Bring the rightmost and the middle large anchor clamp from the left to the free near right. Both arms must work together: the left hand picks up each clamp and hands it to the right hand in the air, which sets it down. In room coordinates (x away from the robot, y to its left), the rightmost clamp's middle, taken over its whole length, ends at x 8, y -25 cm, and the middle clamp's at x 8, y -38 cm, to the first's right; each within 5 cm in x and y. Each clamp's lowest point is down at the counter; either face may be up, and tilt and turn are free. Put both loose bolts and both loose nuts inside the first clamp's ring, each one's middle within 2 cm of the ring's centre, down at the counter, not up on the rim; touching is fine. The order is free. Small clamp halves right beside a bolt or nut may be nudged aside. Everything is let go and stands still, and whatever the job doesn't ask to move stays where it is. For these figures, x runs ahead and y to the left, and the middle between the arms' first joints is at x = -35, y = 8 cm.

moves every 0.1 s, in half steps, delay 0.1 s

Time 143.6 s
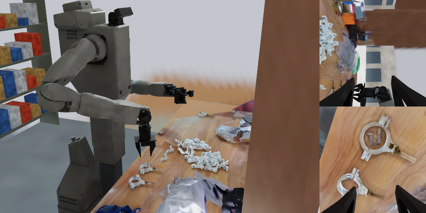C520 R477694603500600498599501516050e377608575 L538655713539500408500400500049e426668822

hold
hold
hold
hold
hold
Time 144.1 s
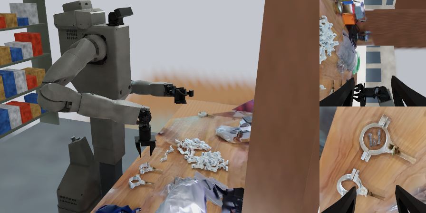C520 R477694603500600498599501516050e378608575 L538655713539500408500400500049e426668822

hold
hold
hold
hold
hold
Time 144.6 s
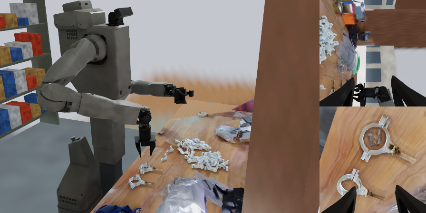C520 R477694603500600498599501516050e378608575 L538655713539500408500400500049e426668822

hold
hold
hold
hold
hold
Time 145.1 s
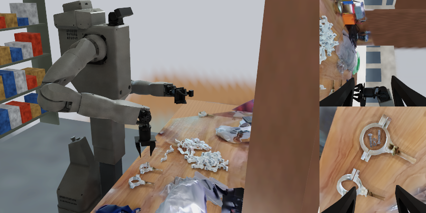C520 R477694603500600498599501516050e378608575 L538655713539500408500400500049e426668822

done
